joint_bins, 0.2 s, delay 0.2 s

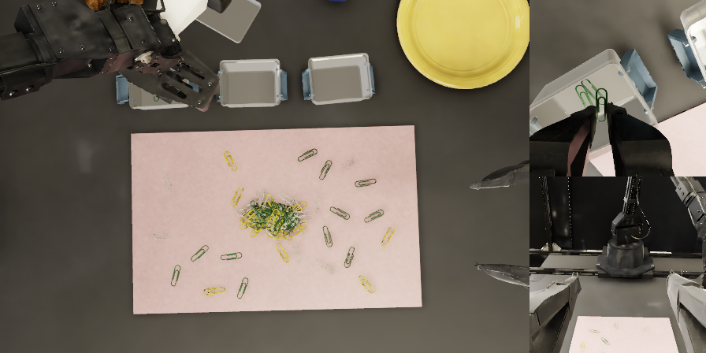R joints 1 -54 67 -2 -17 0, -3 -181 323, -2 100 8, 100 1 2, 62. L joints 27 16 20 0 55 -33, 177 137 42, -1 1 -100, -49 -87 -1, 7. Camera 3 -3 862, 7 2 -100, 0 -100 -2

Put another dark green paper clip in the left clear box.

128 128 128 128 128 128 252 126 123 125 128 137 122 88
